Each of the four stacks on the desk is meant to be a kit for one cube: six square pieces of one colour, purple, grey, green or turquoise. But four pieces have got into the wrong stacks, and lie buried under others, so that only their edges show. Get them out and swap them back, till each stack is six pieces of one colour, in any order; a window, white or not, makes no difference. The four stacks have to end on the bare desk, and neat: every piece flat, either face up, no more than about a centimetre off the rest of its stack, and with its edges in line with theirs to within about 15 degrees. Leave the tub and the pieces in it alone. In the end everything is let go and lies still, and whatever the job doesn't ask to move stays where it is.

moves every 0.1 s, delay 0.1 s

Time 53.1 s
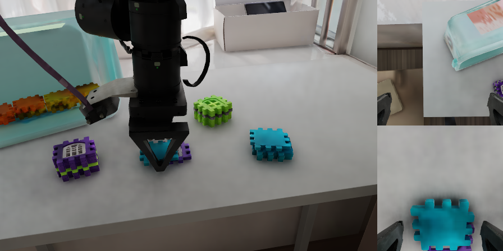C530 R487558336492600499489500599069 L402485336492589546599502513090

hold
R500499499499501500467
R500499499500501500467
R500499499500501500482
R500499499500501500493
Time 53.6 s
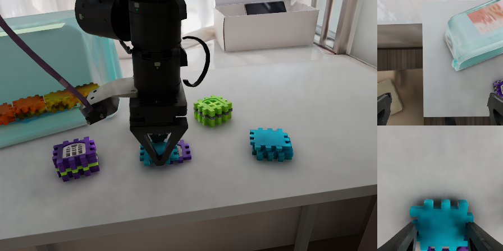C530 R487558336492600499489500599044 L402485336492589546599502513090

R500499500500500500493
R500499500500500500493
R500489500
R500479500
R508465501500503500490
R515451503500506502490
R527453505501508503490
R536461505502509503490
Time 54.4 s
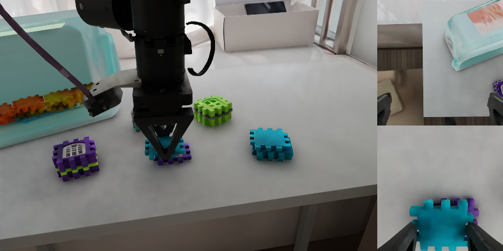C530 R490552334494600498490501599044 L402485336492589546599502513090

R542478504501509501490
R544491503500508500490
R542495504500508500490
R538494506501507502490
R536493509503507503490
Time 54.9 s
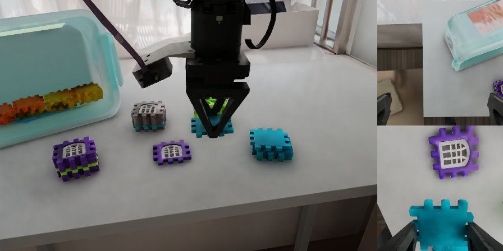C530 R508547334495600497502503600044 L402485336492589546599502513090

R534494509503506504490
R532496508503505504490
R520496507503503504490
R514498507503502504490
R511500506503502504490
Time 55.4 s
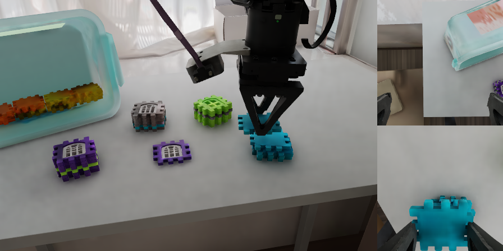C530 R522548335495600498511502599044 L402485336492589546599502513090

R512501506503502503490
R512500506503502503490
R505497507503501503490
R502498507503500503490
R500499506503500503490
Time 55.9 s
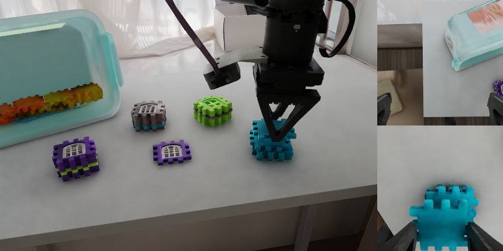C530 R527550335494600498514502599044 L402485336492589546599502513090

R501502505503500503490
R502503505502501502490
R500502506502501502490
R499502506502500503490
R500502505
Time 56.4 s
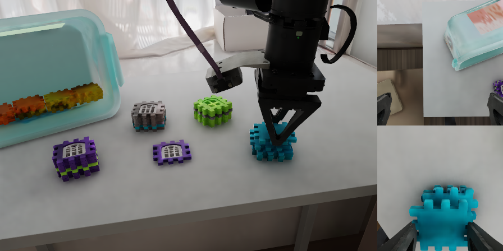C530 R528552336493600500515501599044 L402485336492589546599502513090

R500501503
R500499504
R499499504
R500499503
R500499503
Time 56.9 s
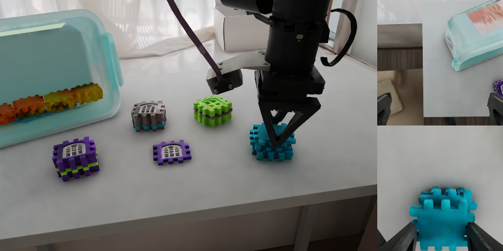C530 R528553336492600500515501599044 L402485336492589546599502513090

R500499502
hold
hold
hold
hold
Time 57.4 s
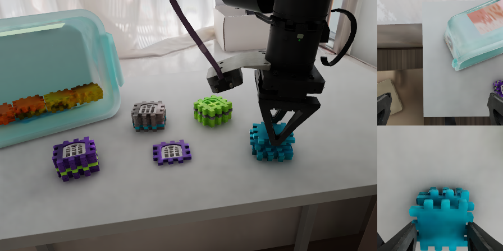C530 R528553337491600500514501599044 L402485336492589546599502513090

R499500501
R497501502
R497502502
R498503502
R498503501
R499503500
R499503500500501499526
R499503500500501499526
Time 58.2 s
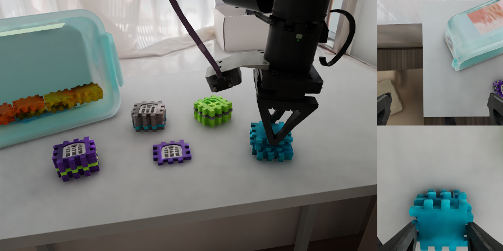C530 R527553337490600501514500599051 L402485336492589546599502513090

R500503499499500499518
R501503499
R501503499
hold
R499489501
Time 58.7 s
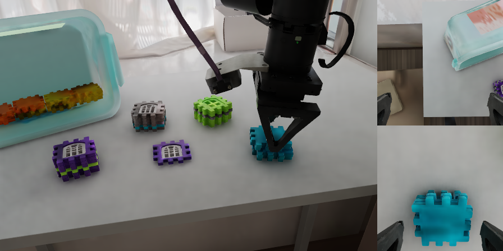C530 R527554337491600501514501599069 L402485336492589546599502513090

R498477501
R493472504501508500500
R489471507501515500500
R483476509502522500500
R479481511502525500500
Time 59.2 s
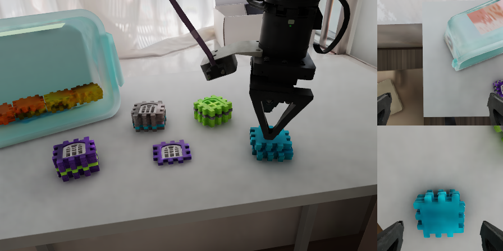C530 R524547339491600501524501597069 L402485336492589546599502513090

R476488513501527499500
R476495513500529498500
R475497514500530498500
R474495515501530499500
R473494516501530499500
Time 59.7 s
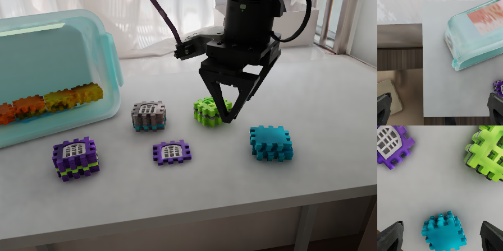C530 R514546343492600503551502586069 L402485336492589546599502513090

R473494516501530499500
R474495516501530499500
R475495515501530498500
R475495515501530498500
R475495515502530498500
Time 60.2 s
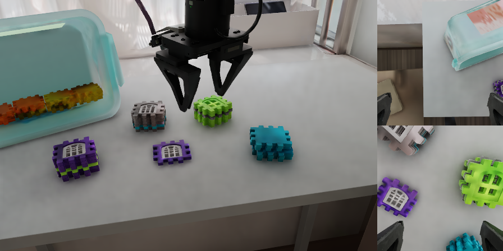C530 R501545349493600505579502561069 L402485336492589546599502513090

R476496514502531498500
R476496514501531497500
R476496515501530497500
R478496514501529497500
R488497508501522497500
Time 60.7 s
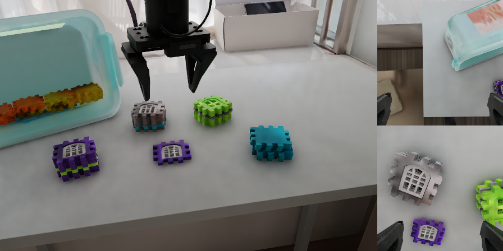C530 R489545355495600507595503530069 L402485336492589546599502513090

R492498506501521496500
R493499506501520496500
R490500509502519497500
R493503506502517497500
R496505504502515497500
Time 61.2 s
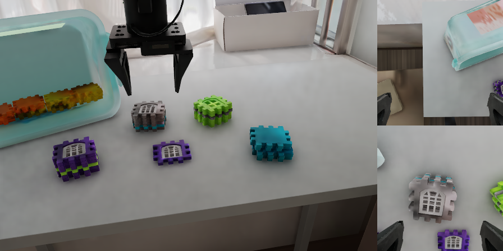C530 R484545358497600507600502509069 L402485336492589546599502513090

R498504503502513497500
R498505504502509497500
R499505504502506497500
R499506505503504498500
R500504504503502498500
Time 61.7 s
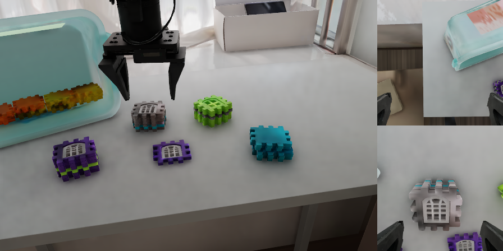C530 R482548358499600506600501496069 L402485336492589546599502513090

R500502504503501498500
R500501504503501498500
R500501504503501498500
R500501504503500498500
R500500504503500498500
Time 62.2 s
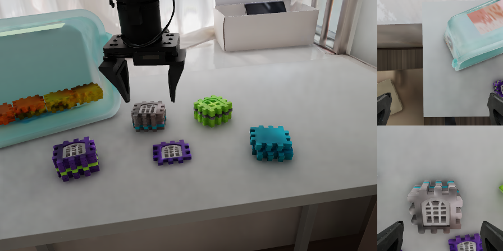C530 R482549358500600506600501494069 L402485336492589546599502513090

R500500503503500499500
R500499502
R500498502
R500499501
hold
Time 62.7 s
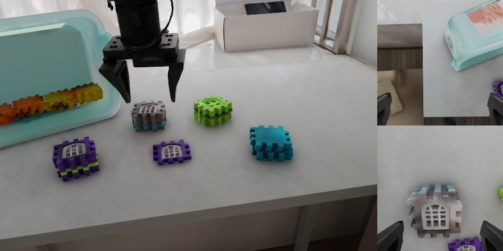C530 R482549359501600508600499495069 L402485336492589546599502513090

hold
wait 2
R499505498500499500500
R497511497500497500500
R497515497500497499500
R496516498500497499500
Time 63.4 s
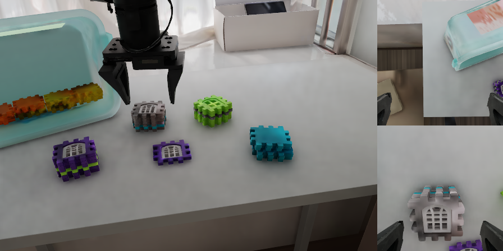C530 R482550359501600509600500495069 L402485336492589546599502513090

R497516499
R500518500
R501518499
R501518500
R501516499
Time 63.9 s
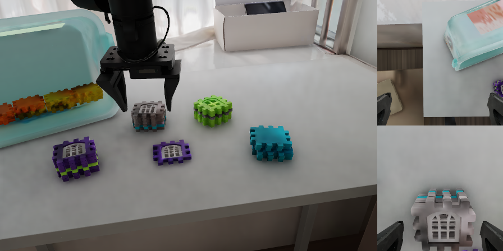C530 R480554359500599510600501496069 L402485336492589546599502513090

R501515499
R502514499
R502512499
R503511498
R503510498498498498500
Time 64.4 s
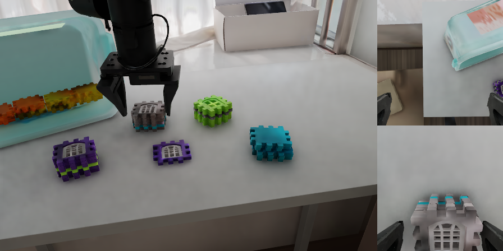C530 R480556359500599510600501496069 L402485336492589546599502513090

R503509498498498498500
R503508498
R503508498
R502506498
R502504499
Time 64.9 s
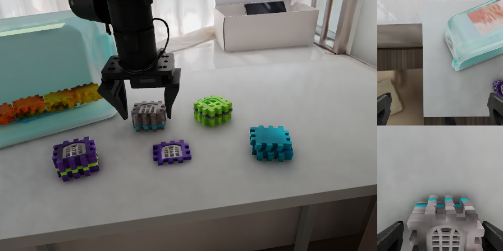C530 R480557359500600510600500497069 L402485336492589546599502513090

R501502499
hold
hold
hold
R501499499500500500467
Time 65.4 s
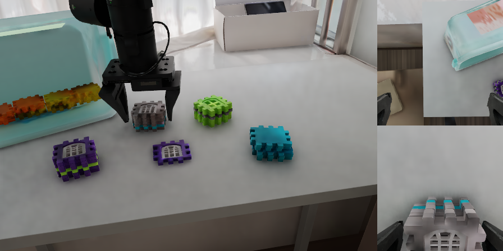C530 R480558359501600509600499498069 L402485336492589546599502513090

R501500499500500500467
R500500500500500500483
R501500500500500500491
R501500500500500500491
R500500499500500500491
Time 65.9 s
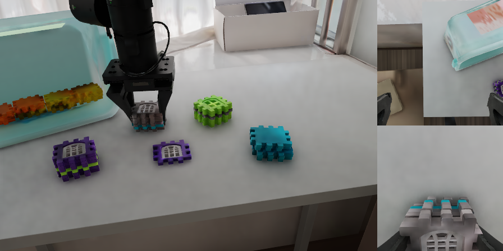C530 R480558359501600509600499498046 L402485336492589546599502513090

R500489499
R501479499
R508463496500501500490
R514447494500502501490
R522445490502503503490
R529446487503504505490
R533458486503504504490
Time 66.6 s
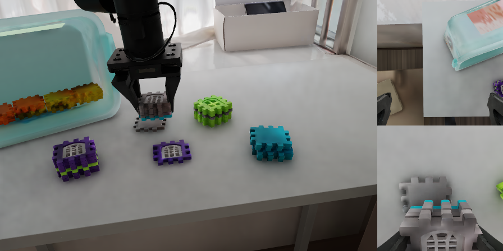C530 R488549353506600506600495498046 L402485336492589546599502513090

R531472490504505505490
R530484491504505505490
R529488490504505505490
R527487492505505507490
R526487493506505508490
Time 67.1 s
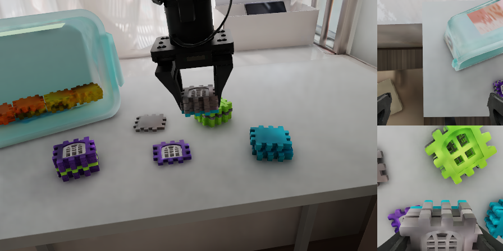C530 R503546345508600504600492494046 L402485336492589546599502513090

R525488494506505508490
R525490493506504507490
R524491493506504507490
R524492493505504506490
R514491499505503506490
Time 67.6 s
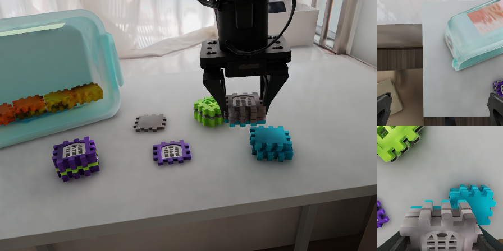C530 R518547338507600505599494490046 L402485336492589546599502513090

R509493502505503506490
R506496502505502506490
R508497500504502505490
R506496501504501505490
R500493504505501505490
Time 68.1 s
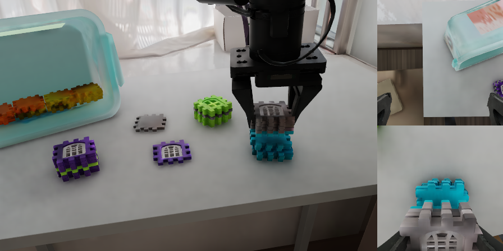C530 R526549335506600505599494486046 L402485336492589546599502513090

R497494506505501505490
R496496506504501505490
R496498506504501505490
R497499506504501504490
R496496506504501504490
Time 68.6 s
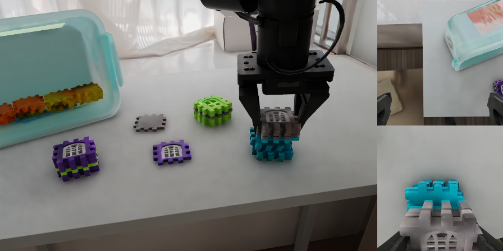C530 R527551334506600506599495486046 L402485336492589546599502513090

R495496507504500504490
R495497506504501504490
R496496506503501504490
R496495506503501504490
R495494506503501504490
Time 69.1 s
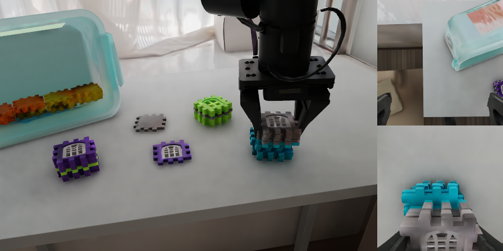C530 R527553334505600506599496486046 L402485336492589546599502513090

R495493506503500503490
R495493505503500503490
R495493505503500503490
R495493505502500503490
R496494504502500503490
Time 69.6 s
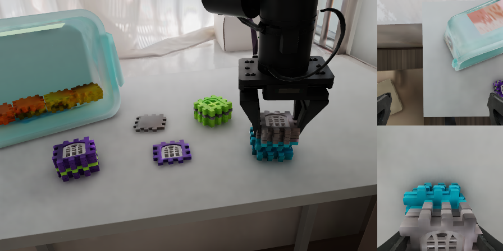C530 R527552335504600507599497486046 L402485336492589546599502513090

R497495503
R497496503
R498498502
hold
hold
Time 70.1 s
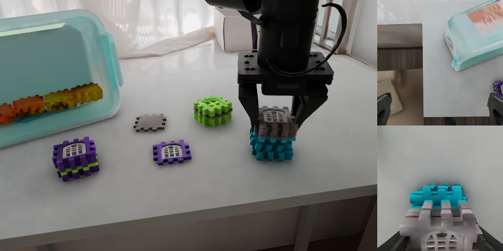C530 R526551335502600509599500486046 L402485336492589546599502513090

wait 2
R499501502
R500502503
R500503503
R500504502
R500504500
R500504499
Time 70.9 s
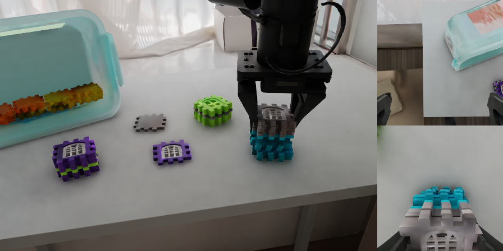C530 R526551336501600509599501485046 L402485336492589546599502513090

R501504499499500499525
R501504499499500499525
R501504499499500499517
R501504499
R501504499
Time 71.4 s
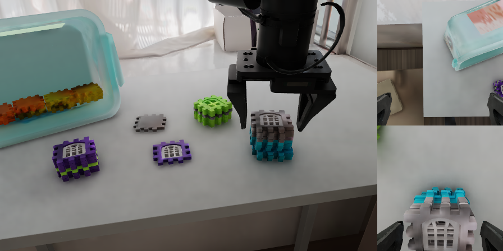C530 R526551336501600510599501485069 L402485336492589546599502513090

R501503499
hold
hold
hold
hold
R500500499500500499467
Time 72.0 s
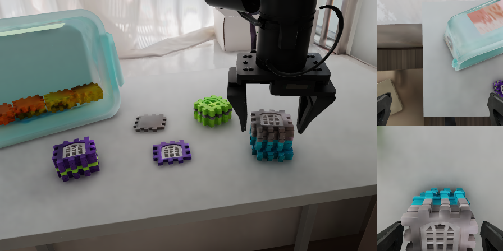C530 R526552336501600509599500485069 L402485336492589546599502513090

R500500499500500499467
R501500499500500499482
R501500500500500500491
R501500500500500500491
R501500500500500500491
R500488500
R499477500
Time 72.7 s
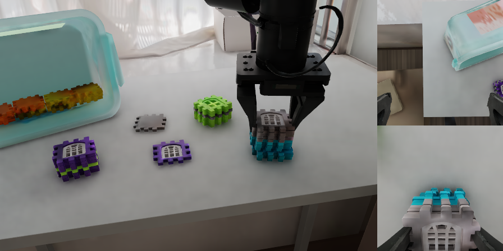C530 R526552336502600509599500485046 L402485336492589546599502513090

R486473506500499500490
R474473512501498500490
R472479512
R470493510499498498490
R471501509498498497490
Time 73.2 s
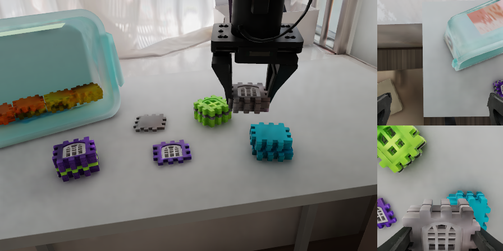C530 R517543342499599511599502488046 L402485336492589546599502513090

R467503512498498497490
R475501509
R474500510500499499490
R473500510500499499490
R464501515500498499490
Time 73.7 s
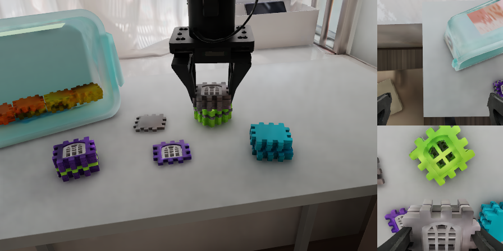C530 R505544347500600509600500491046 L402485336492589546599502513090

R473502510
R475504509
R475505509499499498490
R468505513499498498490
R474505509
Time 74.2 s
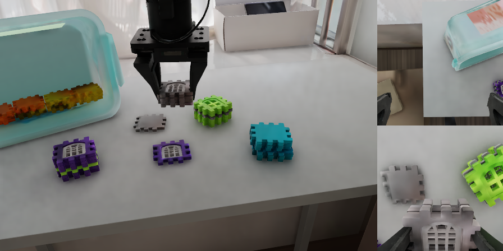C530 R491546354499600510600501494046 L402485336492589546599502513090

R482508504499498497490
R488510502498499497490
R488511503
R489511503499499498490
R494507499
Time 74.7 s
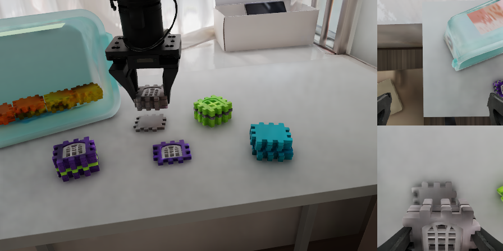C530 R483550358500600509600501496046 L402485336492589546599502513090

R496506498
R497507498
R497509499
R497511499
R496509500500499500490
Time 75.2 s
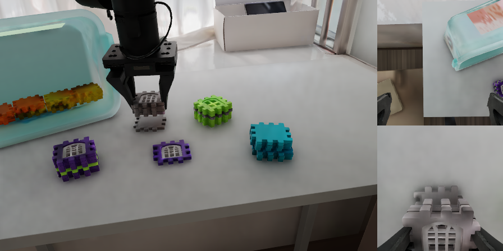C530 R481553358501600508600499496046 L402485336492589546599502513090

R496509500
R496509500
R497507499
R498506499
R498505498
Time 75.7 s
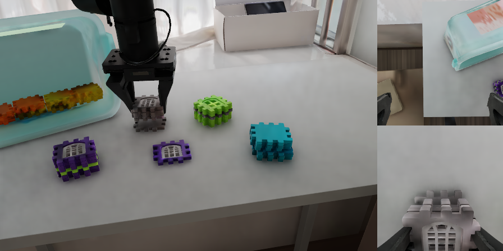C530 R481554359501600509600500496046 L402485336492589546599502513090

R499505497
R499505497
R500505497
R501505498
R501504498
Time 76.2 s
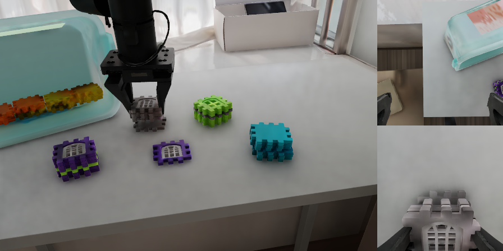C530 R480555358500600509600500497046 L402485336492589546599502513090

R501502499
hold
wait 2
R500501501
R501503502
R501503502
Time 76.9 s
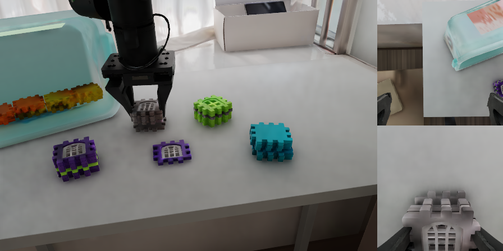C530 R480556358501600508600500497046 L402485336492589546599502513090

R501504501
R501503502
R500502502
R500502502500500500525
R500501502501500500525
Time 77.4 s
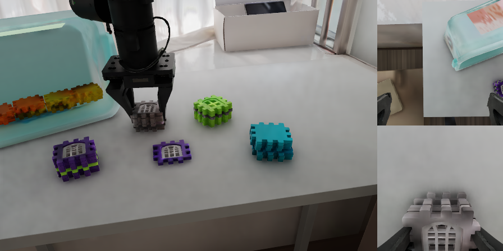C530 R480557358501600508600499497049 L402485336492589546599502513090

R500501502501500500516
hold
hold
hold
R502489501
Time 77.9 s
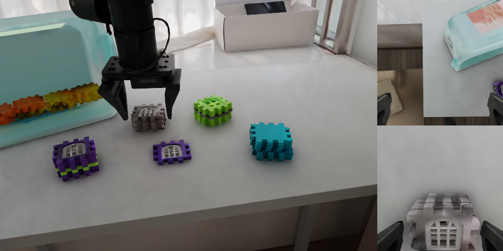C530 R480557358500600509600500497069 L402485336492589546599502513090

R502478501
R505463501500496499500
R507449503501492500500
R520451504501485501500
R534456503501480501500
R530462503501484502500
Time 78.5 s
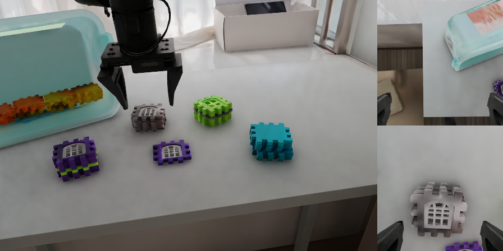C530 R483550358503600507600497507069 L402485336492589546599502513090

R529469507502483504500
R528477508503481505500
R526484504502483504500
R523484506502482506500
R518485510503483507500
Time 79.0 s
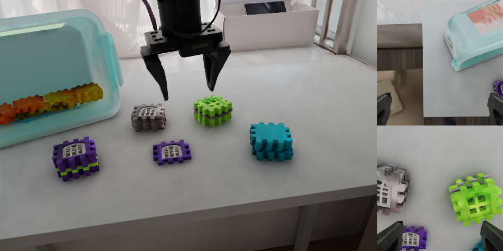C530 R499546358504600505596494527069 L402485336492589546599502513090

R518487507503483507500
R511486506503487507500
R505488506503488507500
R500489506504489507500
R500491505503490507500
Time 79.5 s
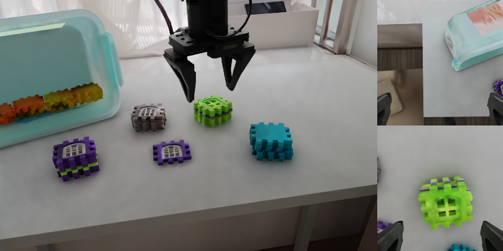C530 R508549360502600505590496543069 L402485336492589546599502513090

R500491504503492506500
R498487505503495507500
R496487505503497507500
R496487505503498507500
R496489504503499506500
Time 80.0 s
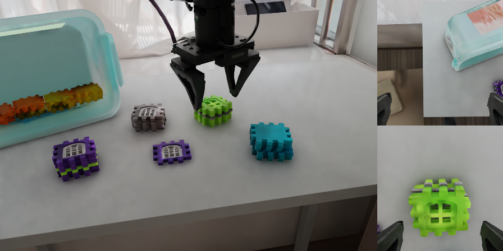C530 R509551360501600505587496549069 L402485336492589546599502513090

R496489504503499506500
R495486504503500506500
R495485504503500506500
R495483504503500505500
R496483503502500505500
